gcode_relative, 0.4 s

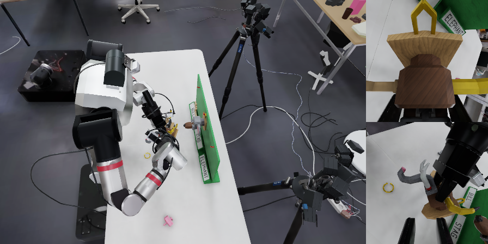R 201 -81 231, -18 71 -68, 68 59 44, 25. L 202 29 148, 35 -58 -73, 32 -66 68, 57. Camera 231 -695 1285, 7 57 -82, 99 -13 0

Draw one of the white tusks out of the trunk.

T1 G91 G1 X-24.9 Y43.2 Z-20.7 A-0.3 B-12.4 C15.6 S24.6
T2 G91 G1 X0.0 Y0.0 Z0.0 A0.0 B0.0 C0.0 S16.8
